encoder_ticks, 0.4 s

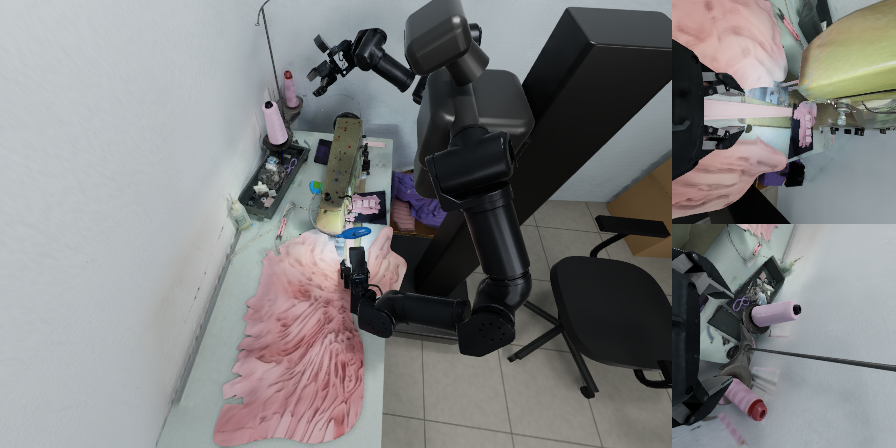R joints 7 -34 -27 -118 -11 57 47, 462 -434 272, 76 31 -57, 37 -93 0, 107. L joints 35 39 -3 -99 -3 -13 -57, 205 211 37, 14 -79 -60, -98 -18 0, 49. Camera 207 638 955, 7 -53 -84, -99 -13 0
2129,1665,1741,707,1925,2700,2586,107,2442,2486,2009,925,2015,1899,1401,49

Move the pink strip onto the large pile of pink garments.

2129,1665,1741,707,1925,2700,2586,107,2462,2504,2031,901,2012,1921,1401,50
